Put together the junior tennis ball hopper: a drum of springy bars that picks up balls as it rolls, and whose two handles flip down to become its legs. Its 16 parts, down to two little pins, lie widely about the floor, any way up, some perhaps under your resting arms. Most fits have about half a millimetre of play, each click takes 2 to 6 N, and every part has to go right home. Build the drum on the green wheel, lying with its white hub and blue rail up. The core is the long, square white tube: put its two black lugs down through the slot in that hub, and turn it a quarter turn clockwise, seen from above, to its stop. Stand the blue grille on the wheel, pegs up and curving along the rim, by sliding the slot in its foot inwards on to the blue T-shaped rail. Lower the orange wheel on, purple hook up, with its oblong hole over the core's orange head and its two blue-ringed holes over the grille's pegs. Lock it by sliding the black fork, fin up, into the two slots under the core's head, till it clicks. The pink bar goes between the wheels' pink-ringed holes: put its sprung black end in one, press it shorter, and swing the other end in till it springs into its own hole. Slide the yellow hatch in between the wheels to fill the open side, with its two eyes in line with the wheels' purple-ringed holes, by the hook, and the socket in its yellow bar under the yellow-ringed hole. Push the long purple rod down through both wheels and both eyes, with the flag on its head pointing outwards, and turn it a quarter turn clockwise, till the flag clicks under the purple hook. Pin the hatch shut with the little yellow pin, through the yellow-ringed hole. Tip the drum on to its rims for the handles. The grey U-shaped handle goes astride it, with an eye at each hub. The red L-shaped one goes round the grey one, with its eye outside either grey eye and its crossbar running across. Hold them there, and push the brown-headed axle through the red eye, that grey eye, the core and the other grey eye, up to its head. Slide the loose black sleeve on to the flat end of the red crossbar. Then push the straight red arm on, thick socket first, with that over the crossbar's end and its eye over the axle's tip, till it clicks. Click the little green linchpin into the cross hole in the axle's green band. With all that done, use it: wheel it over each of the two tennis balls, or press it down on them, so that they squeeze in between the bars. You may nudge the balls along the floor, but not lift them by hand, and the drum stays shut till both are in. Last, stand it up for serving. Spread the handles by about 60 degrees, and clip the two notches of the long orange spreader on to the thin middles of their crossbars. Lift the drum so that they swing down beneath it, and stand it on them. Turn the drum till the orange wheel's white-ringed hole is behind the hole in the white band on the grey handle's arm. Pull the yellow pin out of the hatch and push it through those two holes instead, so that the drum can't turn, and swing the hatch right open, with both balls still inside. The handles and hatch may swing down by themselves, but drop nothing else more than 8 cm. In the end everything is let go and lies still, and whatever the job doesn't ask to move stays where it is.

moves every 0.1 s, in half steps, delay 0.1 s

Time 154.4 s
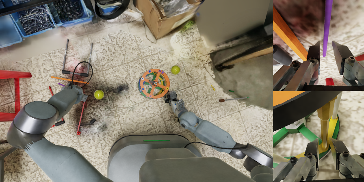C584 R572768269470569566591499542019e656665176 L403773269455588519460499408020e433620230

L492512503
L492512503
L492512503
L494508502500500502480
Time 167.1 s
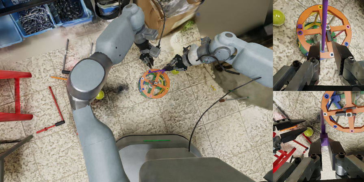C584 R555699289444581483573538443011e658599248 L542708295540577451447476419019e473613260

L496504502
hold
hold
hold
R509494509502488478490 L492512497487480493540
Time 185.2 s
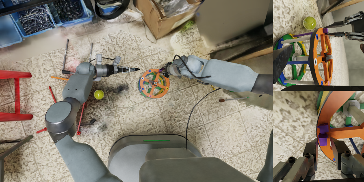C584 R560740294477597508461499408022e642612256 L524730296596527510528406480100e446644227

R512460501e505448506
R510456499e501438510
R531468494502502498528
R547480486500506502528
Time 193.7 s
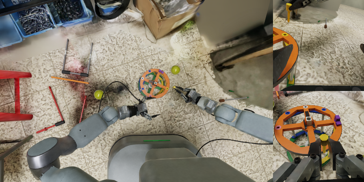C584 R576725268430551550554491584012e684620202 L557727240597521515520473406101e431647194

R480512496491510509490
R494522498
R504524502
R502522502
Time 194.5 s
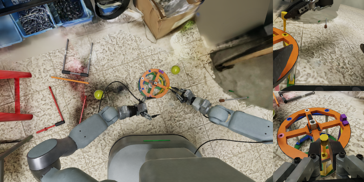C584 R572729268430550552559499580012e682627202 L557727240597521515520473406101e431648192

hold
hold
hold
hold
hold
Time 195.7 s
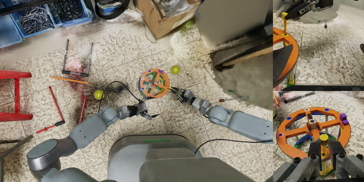C584 R573730268430549552559499580012e682627202 L557727240597521515520473406101e431648192

R500508498
R498504500
hold
hold
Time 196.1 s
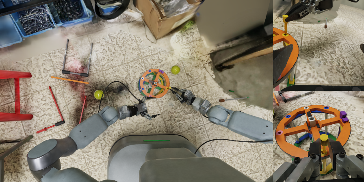C584 R573731268430549552559500580012e681628202 L557727240597521515520473406101e431648192

hold
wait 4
R498500500
hold
hold
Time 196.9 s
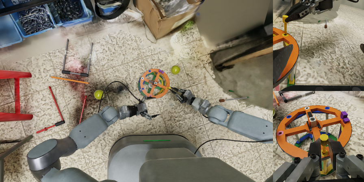C584 R572731268430549552559500581012e681628203 L557727240597521515520473406101e431648192

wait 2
R500502500
R500504500
R500504500
R500504500
R500504500
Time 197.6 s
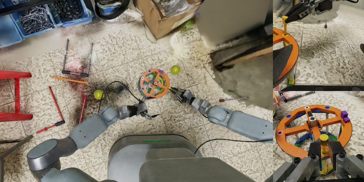C584 R572731268430549552559500581012e681628203 L557727240597521515520473406101e431648192

R500504500
R500506500
R500506498
R500506498
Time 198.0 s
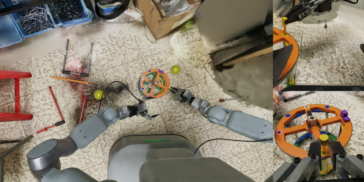C584 R572732268430549552559500581012e681629203 L557727240597521515520473406101e431648192

R500506498
R500508498
R500510498
R502510498
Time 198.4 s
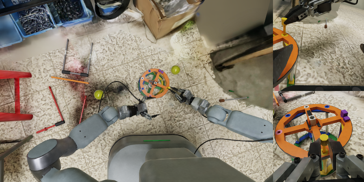C584 R572732268430548552559500580012e681629203 L557727240597521515520473406101e431648192

R502510496
R500506498
R500508498
R500508498
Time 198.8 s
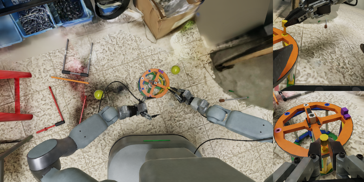C584 R572734268430549552559500580012e680630203 L557727240597521515520473406101e431648192

R500506498
R500506498
R500504498
R500502498
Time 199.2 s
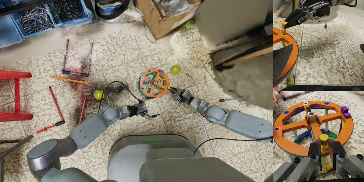C584 R572735268430549552559500580012e680631204 L557727240597521515520473406101e431648192

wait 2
R500506498
R500508498
R500510498
R500510500
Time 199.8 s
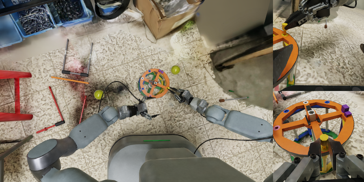C584 R572736268430549552559500580012e679631204 L557727240597521515520473406101e431648192

R500510500
R500508500
R500508498
R500510498
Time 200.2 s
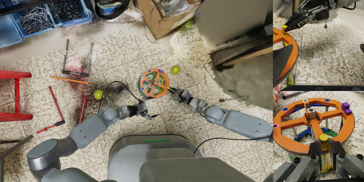C584 R572738268430549552559500580012e679632204 L557727240597521515520473406101e431648192

R500512498
R500510498
R500510498
R500510498
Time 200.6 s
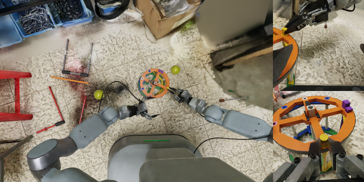C584 R572739268430549552559500580012e678633204 L557727240597521515520473406101e431648192

R500508498
hold
hold
hold
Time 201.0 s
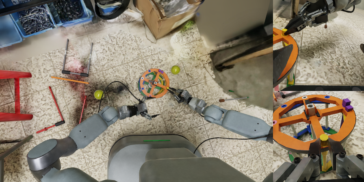C584 R572740268430549552559500580012e678634205 L557727240597521515520473406101e431648192

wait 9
R500504498500500500514
R500504498500500500513
R500502498500500500511
hold
hold
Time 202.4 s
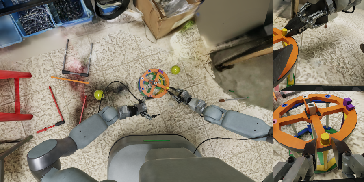C584 R572740268430549552559500581024e678634204 L557727240597521515520473406101e431648192

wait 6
R513490491
R523484484
R524484482
R515484485
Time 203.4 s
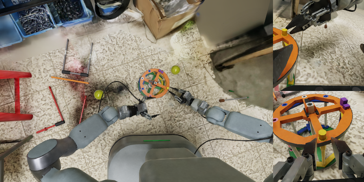C584 R576739266430549552560499580024e680632203 L557727240597521515520473406101e431648192

R511486487
R509490489
R507492489
R507492491
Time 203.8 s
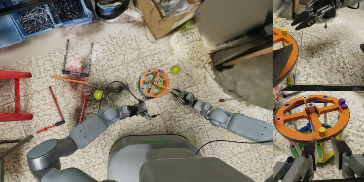C584 R579736264430549552560499580024e682628201 L557727240597521515520473406101e431648192

R507492491
R507490491
R502494494
R498498496
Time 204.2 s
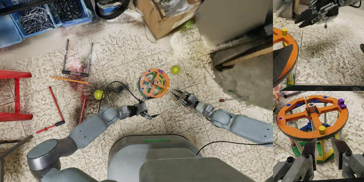C584 R580735262430549552560499580024e683627200 L557727240597521515520473406101e431648192

R496498498
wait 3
Re496488528
Re492478555
Re487476567
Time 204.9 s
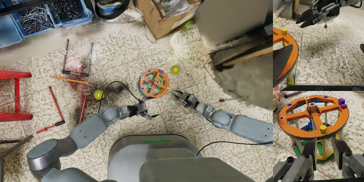C584 R580735262430548552560500580024e682625203 L557727240597521515520473406101e431648192

Re482474571
R505498508e478472576
R507492519e473470582
R511494519e467466586
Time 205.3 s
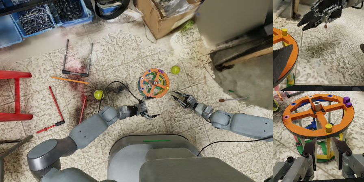C584 R578735260429548551559501581024e679622214 L557727240597521515520473406101e431648192

R515498511e461466587
R515500507e455466591
R517500507e448466592
R517500507e445470586
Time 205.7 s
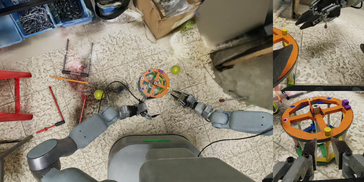C584 R578735261429548552559501581024e674619226 L557727240597521515520473406101e431648192

R517500507
R515500507
R513498509
R508498505
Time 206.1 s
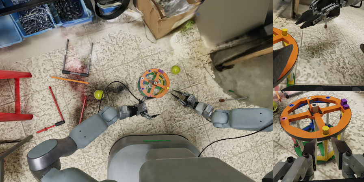C584 R579735261429548552559500581024e670617233 L557727240597521515520473406101e431648192

R506500504
R504502500
hold
hold
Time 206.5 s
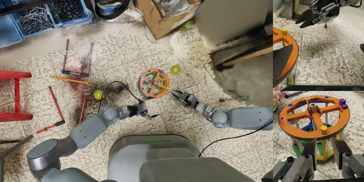C584 R580735262430548552559500581024e668616235 L557727240597521515520473406101e431648192

hold
hold
hold
R545514494494492475525 L495506514502496520460
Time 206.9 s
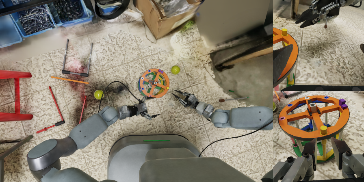C584 R580735262430548552559500581024e669613235 L557727240597521515520473406101e430646192

R589526485488486453525 L490514527505492541460
R607522487486486447517e531412484 L491498531506492545460
R600522480484484447505e519424489 L498494528504492545474
R600522484486484449500 L498494528504492545487
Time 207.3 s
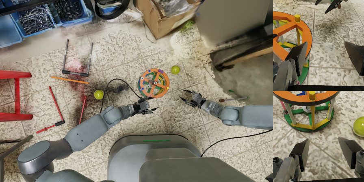C584 R601742258450577538547488587049e671600236 L553732246582552522534485407051e427642193

R598522484486484449500 L498496530507492543495
R602524482486484447500 L504498524505494533500
R600524482486482447500 L513500517504496522500e519526508
R600526480484482447500 L513506513503498510500e518524503
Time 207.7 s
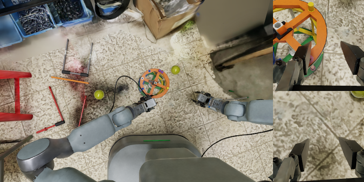C584 R620747256477593527532482593049e667592240 L553733251566570527541497409047e428642195

R600526480484484447500 L515508509
R604528482486484447500 L509516507
R604530482484482447500 L509514507
R606530480484482445500 L504508502
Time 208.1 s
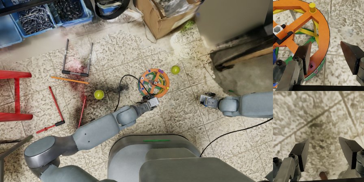C584 R642753252513598515514483598049e654592251 L556735252564571528541498409047e431646196

R606528482486482445500
R604530480484484447500e384578549
R606532482484484447500e370592542
R595530496488482453500
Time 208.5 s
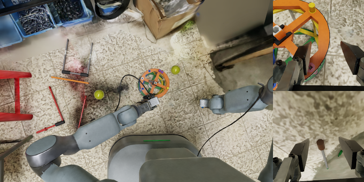C584 R667759248554584508495494600049e635607260 L556736252564571528541498409047e431646197

R587530489489488461500
R557526495496494480500
R528524502e478534494
R520518502e484520497
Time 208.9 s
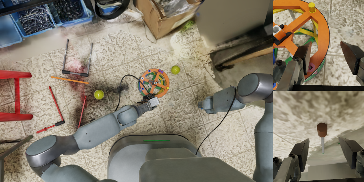C584 R678764246567574507489500599049e624620260 L556736252564571528541498409047e431646197

R514514501
R510508497
R504504498
hold
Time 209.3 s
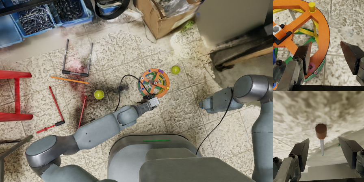C584 R681766247567574508489499599049e623623260 L556736252564571528541498409047e431646197

R500500496
R500500496
R500502496
R500502496
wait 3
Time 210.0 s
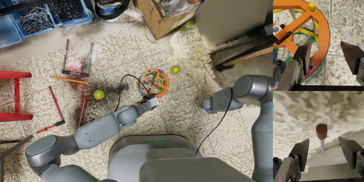C584 R681766247567574508489500599049e623623260 L556736252564571528541499409047e432647197

L511512507500500500489
L521522512500500500489
L523524510498502500493
L517520507
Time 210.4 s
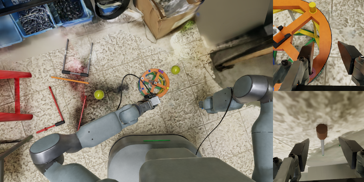C584 R681767246567574508489500599049e623623260 L559739254564571528541498409037e434649198

L510512505
L510510501
L510510501
L514510501
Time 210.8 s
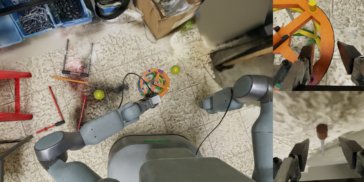C584 R681767246567574508489500599049e623623260 L560742255564572528541498409037e436651200

L514510503
L514510503
L512508503
L508504501500500498464
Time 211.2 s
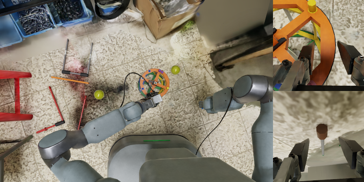C584 R681767246567574508489500599049e623623260 L562744256564572528541498409037e438653200

L506500498500500498464
L502500496500500500476
L502500498500500500478
L502500498500500500478
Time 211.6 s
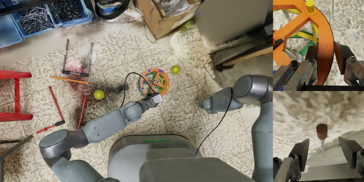C584 R681767246567574508489500599049e623623260 L563744256564571528541498409023e438653200

L502500498500500500478
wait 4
L502496498
L502490500
L497470516489492493490
L489454533477482488490
L482448547475478486490
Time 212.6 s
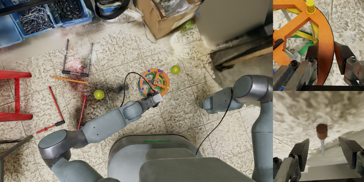C584 R681767246567574508489500599049e623623260 L562741257565571525545491411023e438653200

L480450551477478484490
L476454550479480484490
L474456550479480484490
L472458552479478482490
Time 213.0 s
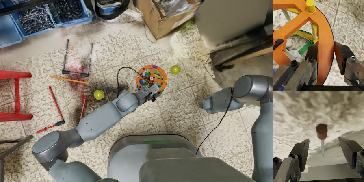C584 R681767246567574508489500599049e623623260 L558731266570568522556466425023e435650199

L470462554480478480490
L468466552480480480490e486480505
L464468549480480480490e483478507
L460472549482478480490
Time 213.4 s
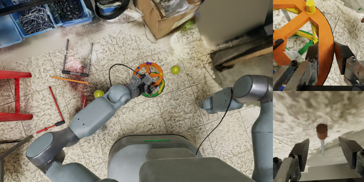C584 R681767246567574508489500599049e623623260 L553725274575562522560448439023e433648199

L460474549484478479490
L460478547484478477490
L458480545484478475490
L454484542484478475490
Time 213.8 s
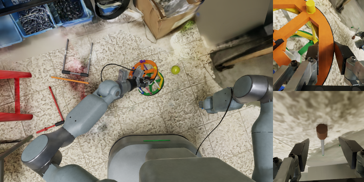C584 R681767246567574508489500599049e623623260 L544720283582551526557429459023e431646197

L452488542486478475490
L451492540486478475490e495494494
L449494538486478473490e496496494
L447500534488478473490
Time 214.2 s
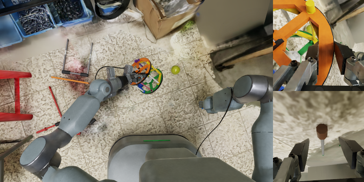C584 R681767246567574508489500599049e623623260 L536719288585540533549417475023e430646195

L447502534490476473490
L449504530490478473490
L450508528490478471490
L450512526492478471490
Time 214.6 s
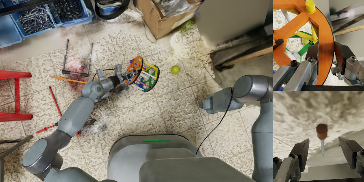C584 R681767246567574508489500599049e623623260 L526721294586527543534407489023e432648193

L448516524494478469490
L450518520494478471490
L455518516494480475490
L465512513497486482490
